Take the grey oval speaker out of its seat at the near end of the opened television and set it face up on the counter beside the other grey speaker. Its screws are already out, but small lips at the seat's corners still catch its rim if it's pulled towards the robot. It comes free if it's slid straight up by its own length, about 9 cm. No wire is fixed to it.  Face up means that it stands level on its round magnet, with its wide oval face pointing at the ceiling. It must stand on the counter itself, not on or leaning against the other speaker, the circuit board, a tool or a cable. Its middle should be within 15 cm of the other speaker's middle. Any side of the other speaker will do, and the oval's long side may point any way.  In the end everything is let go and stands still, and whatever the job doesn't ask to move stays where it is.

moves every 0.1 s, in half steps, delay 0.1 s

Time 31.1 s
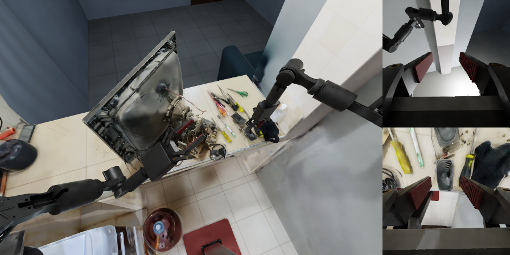C560 R586699357500600500592500540061e654607315 L505613310575450544449500586060e402591244

hold
hold
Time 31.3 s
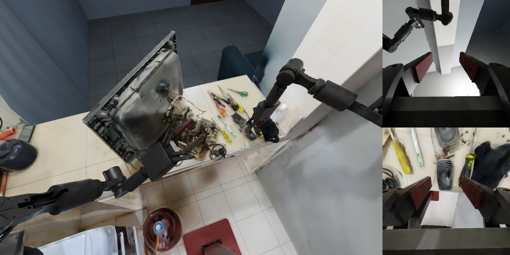C560 R586699357500600500592500540061e654607315 L505613310575450544449500586060e402591244

hold
hold
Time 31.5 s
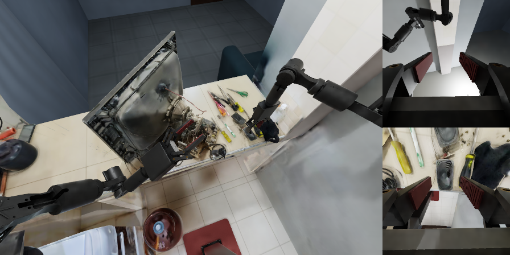C560 R586699357500600500592500540061e654607315 L505613310575450544449500586060e402591244

hold
hold
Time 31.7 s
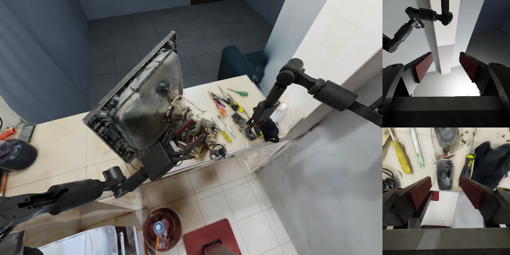C560 R586699357500600500592500540061e654607315 L505613310575450544449500586060e402591244

hold
hold
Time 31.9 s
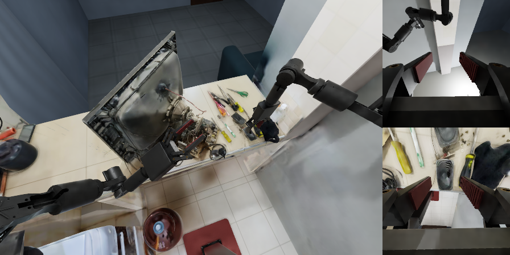C560 R586699357500600500592500540061e654607315 L505613310575450544449500586060e402591244

hold
hold
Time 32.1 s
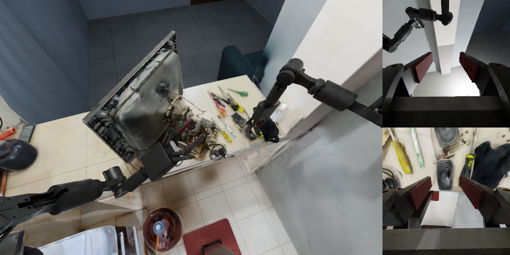C560 R586699357500600500592500540061e654607315 L505613310575450544449500586060e402591244

hold
hold
